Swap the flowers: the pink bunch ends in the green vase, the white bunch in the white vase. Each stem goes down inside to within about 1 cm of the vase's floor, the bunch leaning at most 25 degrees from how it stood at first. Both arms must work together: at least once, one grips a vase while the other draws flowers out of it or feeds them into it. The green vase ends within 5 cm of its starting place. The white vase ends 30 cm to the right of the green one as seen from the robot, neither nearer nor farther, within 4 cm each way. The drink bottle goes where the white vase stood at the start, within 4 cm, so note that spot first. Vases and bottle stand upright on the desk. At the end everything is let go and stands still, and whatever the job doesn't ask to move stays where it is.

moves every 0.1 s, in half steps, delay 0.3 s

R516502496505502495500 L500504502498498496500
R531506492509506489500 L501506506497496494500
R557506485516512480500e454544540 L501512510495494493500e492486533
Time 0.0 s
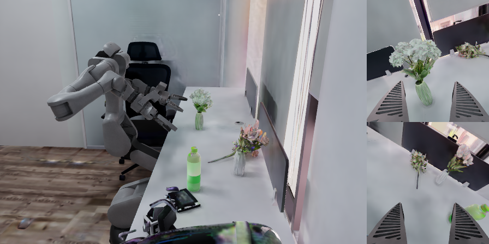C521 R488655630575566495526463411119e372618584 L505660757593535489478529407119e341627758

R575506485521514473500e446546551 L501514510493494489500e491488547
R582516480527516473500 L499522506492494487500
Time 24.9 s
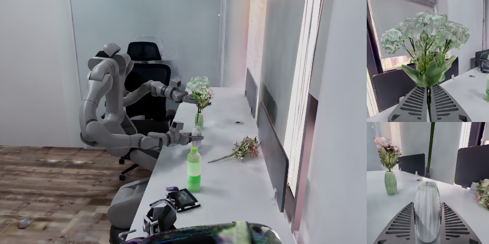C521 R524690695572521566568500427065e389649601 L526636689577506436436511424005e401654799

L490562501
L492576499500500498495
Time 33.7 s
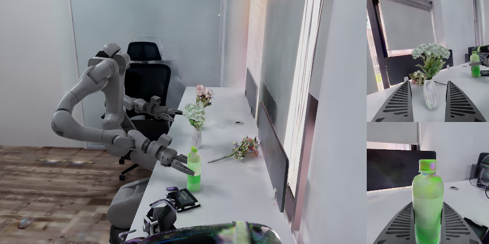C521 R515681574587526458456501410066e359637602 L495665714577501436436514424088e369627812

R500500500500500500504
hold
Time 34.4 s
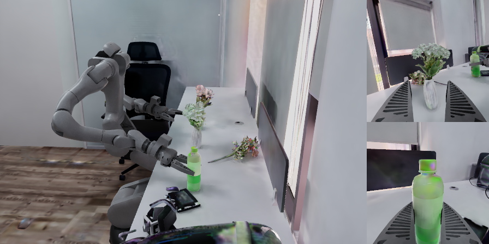C521 R515680573587526458456501410066e359636601 L495665714577501436436514424088e369627812

R585456555500484500500
R606480564498482500500
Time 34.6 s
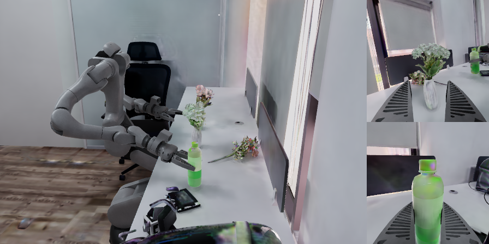C521 R516674574587525458456501410066e360635600 L495665714577501436436514424088e369627812

R618484565498482498500e603538486
R624474560498482496500e604542498
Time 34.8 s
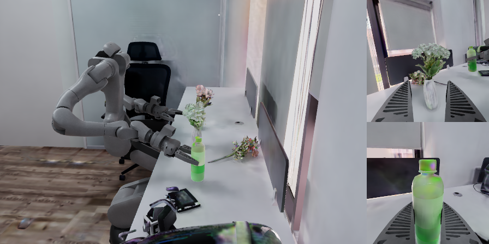C521 R522669578588527462460501408066e364634597 L495665714577501436436514424088e369627812

R626472560500482496500
R624472558499484494500
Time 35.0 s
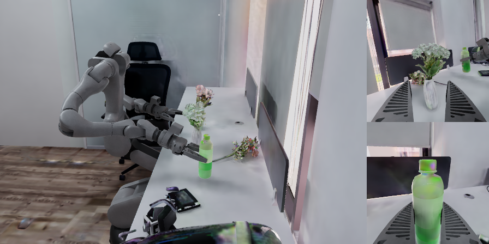C521 R532670586590528468466501406066e372637595 L495665714577501436436514424088e369627812

R624474560499484494500
R624474558500482496500
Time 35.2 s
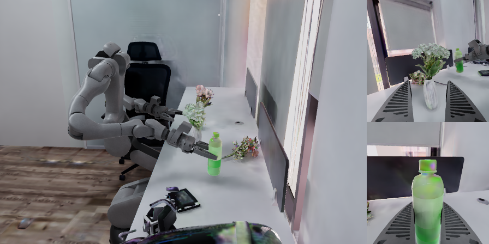C521 R543670593592528474473501404066e382641595 L495665714577501436436514424088e369627812

R604492546500486496500
R583514537500490496500
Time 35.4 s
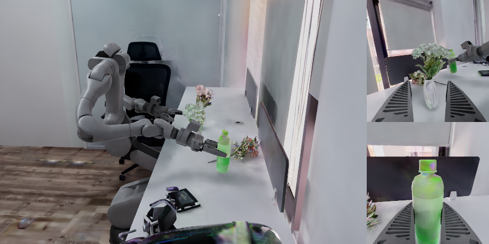C521 R555671600594528480479501402066e393645596 L495665714577501436436514424088e369627812

R547536521500494498500
R519540504
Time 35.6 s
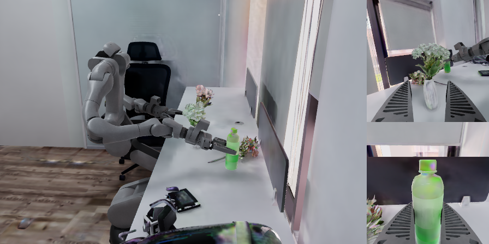C521 R566670606595527486485501401066e402647599 L495665714577501436436514424088e369627812

R504538500
R502530502
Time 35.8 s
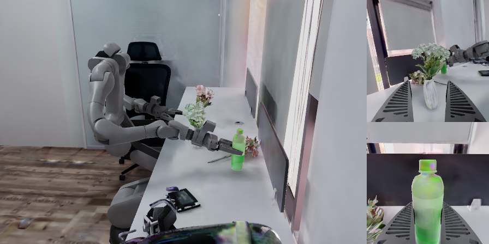C521 R572674609596527489488501401066e407650602 L495665714577501436436514424088e369627812

R500516504
R500506504
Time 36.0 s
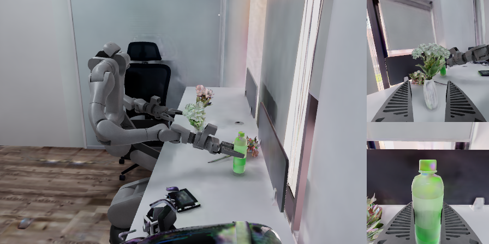C521 R574678609596526489488501401066e408651603 L495665714577501436436514424088e369627812

hold
hold
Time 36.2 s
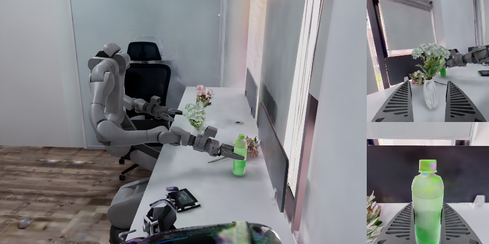C521 R574680609596526489488501401066e408652604 L495665714577501436436514424088e369627812

R500500502500500498525
R500500502500500498525
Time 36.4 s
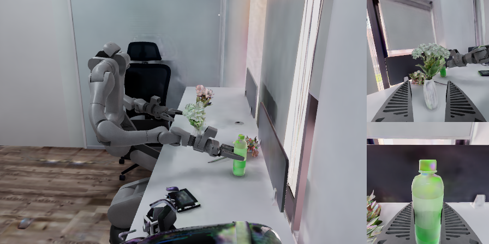C521 R574681609596526489488501401066e408652605 L495665714577501436436514424088e369627812

R498504504500498500516
R498506502
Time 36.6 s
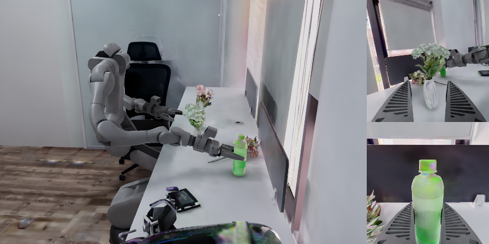C521 R574680609596526489488501401070e408652605 L495665714577501436436514424088e369627812

R498506498
hold
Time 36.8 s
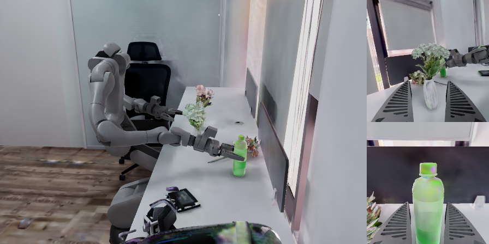C521 R574680609596525489488501401088e408652605 L495665714577501436436514424088e369627812

hold
R480494502
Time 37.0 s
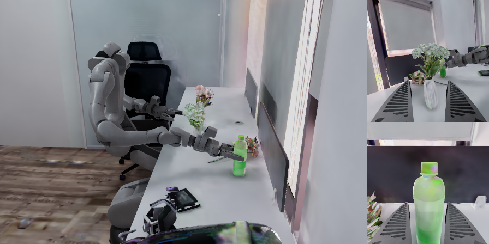C521 R574680609596525489489501401090e408652605 L495665714577501436436514424088e369627812

R460488505
R428480506
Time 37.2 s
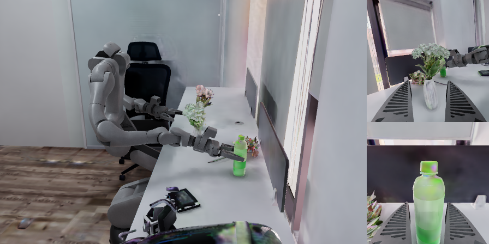C521 R574680609596525489489501401090e408652605 L495665714577501436436514424088e369627812

R405478511
R391484517
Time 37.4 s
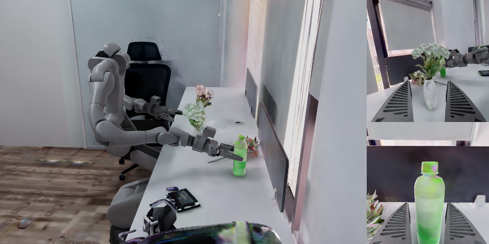C521 R572680610596525489489501401090e406651603 L495665714577501436436514424088e369627812

R389488519
R411494516
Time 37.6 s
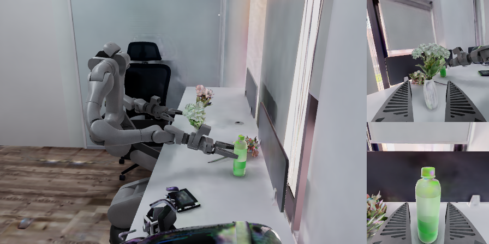C521 R564676610596524489488501401090e399649600 L495665714577501436436514424088e369627812

R433500514
R464504506
